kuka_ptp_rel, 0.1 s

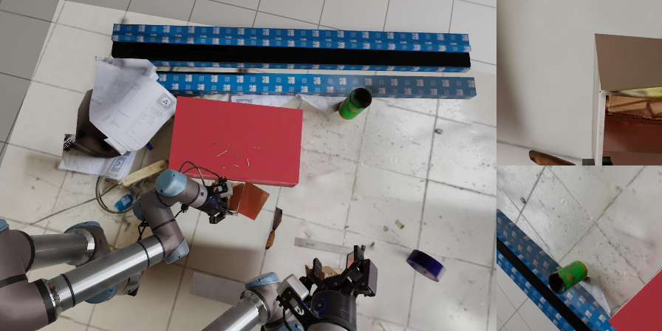R joints 42 -140 96 -84 -66 -86, 303 -293 595, 69 -14 -71, -50 62 -60, 87. L joints 43 -88 131 -155 -116 31, 338 -24 153, -10 -56 -83, 98 7 -17, 5. Camera 325 -96 1211, 18 4 -98, 26 -97 0

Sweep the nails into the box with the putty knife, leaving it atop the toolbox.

L: PTP_REL {A1 0.02, A2 0.17, A3 0.08, A4 -0.25, A5 -0.01, A6 0.02}
L: GRIP(0.0)
